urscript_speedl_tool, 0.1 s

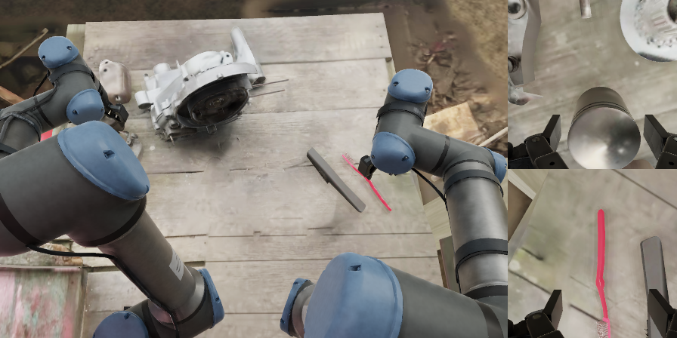R 328 870 330, 11 98 -17, -84 0 -54, 76. L -423 937 507, 0 100 -1, -97 0 25, 75. Camera 979, 0 94 35, 100 0 0

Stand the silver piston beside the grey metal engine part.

speedl(in_tool([0.000, 0.000, 0.000, 0.00, 0.00, 0.00]), a=5) # right
rq_move(33) # right
speedl(in_tool([-0.003, 0.002, -0.091, 0.00, 0.00, 0.00]), a=5) # left
rq_move(0) # left
